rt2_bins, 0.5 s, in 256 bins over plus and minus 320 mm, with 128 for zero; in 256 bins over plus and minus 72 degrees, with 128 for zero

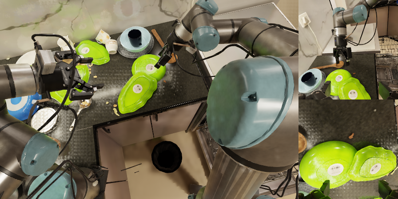R 567 42 121, -18 56 -81, -95 11 28, 88. L 349 209 338, 53 -61 -59, -83 -50 -23, 88. Camera 77 -10 771, 41 10 -91, 11 -99 -6

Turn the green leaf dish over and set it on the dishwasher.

0 127 128 128 128 128 127 0 128 128 128 128 128 128 0
